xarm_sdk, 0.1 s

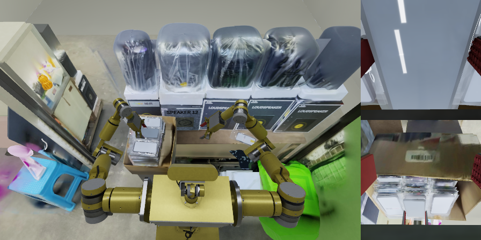R 444 -76 381, 3 50 -86, -100 6 0, 80. L 492 315 270, -1 -23 -97, 100 -4 0, 79. Camera -128 23 1432, 53 3 -85, 2 -100 -2
right.set_servo_cartesian([444.1, -75.8, 380.5, 179.9, 30.3, -93.3])
right.set_gripper_position(822)
left.set_servo_cartesian([492.2, 314.5, 269.7, 179.8, 13.5, 87.5])
left.set_gripper_position(807)

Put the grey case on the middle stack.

right.set_gripper_position(850)
left.set_servo_cartesian([492.2, 314.4, 266.9, 179.7, 13.1, 87.4])
left.set_gripper_position(663)
